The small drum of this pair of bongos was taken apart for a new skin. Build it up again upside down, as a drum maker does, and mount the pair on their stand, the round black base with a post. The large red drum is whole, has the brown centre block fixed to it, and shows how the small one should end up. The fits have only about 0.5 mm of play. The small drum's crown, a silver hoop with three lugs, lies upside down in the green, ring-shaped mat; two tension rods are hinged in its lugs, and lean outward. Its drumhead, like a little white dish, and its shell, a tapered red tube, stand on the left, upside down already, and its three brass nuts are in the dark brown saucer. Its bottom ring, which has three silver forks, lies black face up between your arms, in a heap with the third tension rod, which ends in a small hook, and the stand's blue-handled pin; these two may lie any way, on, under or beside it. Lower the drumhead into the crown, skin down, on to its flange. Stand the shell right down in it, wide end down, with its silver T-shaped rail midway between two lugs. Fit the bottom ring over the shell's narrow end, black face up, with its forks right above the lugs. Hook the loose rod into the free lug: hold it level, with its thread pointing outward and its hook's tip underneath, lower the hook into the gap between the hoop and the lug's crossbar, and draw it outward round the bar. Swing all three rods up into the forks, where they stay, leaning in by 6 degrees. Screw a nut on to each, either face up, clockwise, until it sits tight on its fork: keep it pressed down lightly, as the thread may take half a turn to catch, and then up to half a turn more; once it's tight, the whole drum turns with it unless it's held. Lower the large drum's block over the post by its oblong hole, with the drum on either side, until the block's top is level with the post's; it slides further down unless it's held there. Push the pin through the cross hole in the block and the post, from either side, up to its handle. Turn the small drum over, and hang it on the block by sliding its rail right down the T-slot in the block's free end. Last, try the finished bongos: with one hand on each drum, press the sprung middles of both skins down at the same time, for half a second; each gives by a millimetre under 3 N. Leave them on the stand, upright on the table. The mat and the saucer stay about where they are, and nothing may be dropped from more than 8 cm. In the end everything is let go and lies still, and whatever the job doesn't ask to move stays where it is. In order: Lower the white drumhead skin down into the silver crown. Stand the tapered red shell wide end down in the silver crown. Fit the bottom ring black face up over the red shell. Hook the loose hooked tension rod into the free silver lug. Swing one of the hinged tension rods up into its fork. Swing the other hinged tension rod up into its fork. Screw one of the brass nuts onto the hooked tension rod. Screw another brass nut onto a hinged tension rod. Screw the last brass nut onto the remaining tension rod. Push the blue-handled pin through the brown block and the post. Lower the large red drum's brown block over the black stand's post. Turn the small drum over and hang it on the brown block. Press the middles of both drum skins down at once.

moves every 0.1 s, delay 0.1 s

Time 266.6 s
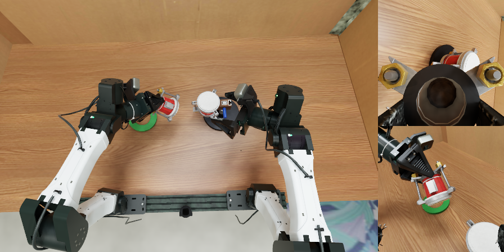C571 R521649315412528539543510590094 L477670328568558545557420517057

R490470495518489500500 L547425484479508460490
R492478496512492500500 L541433485480510466490
R493485497508494500500 L535440485481510471490
R494488498505495500500 L528447486485510477490
